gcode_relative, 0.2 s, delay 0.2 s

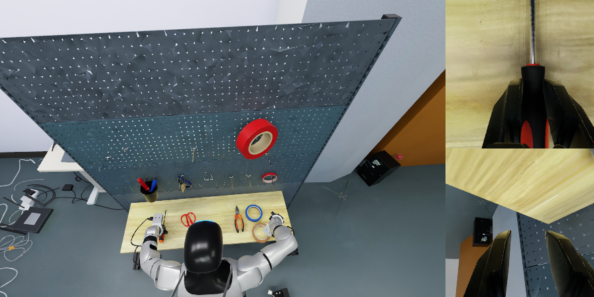R 302 -354 106, 48 -33 -81, 69 71 12, 30. L 280 306 16, 39 -1 -92, 2 -100 2, 18. Camera -91 -58 1198, 63 0 -77, -1 -100 -1

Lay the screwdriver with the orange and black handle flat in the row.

T1 G91 G1 X0.0 Y0.0 Z0.0 A0.0 B0.0 C0.0 S30.4
T2 G91 G1 X0.7 Y2.3 Z-0.1 A0.7 B0.2 C0.0 S35.9
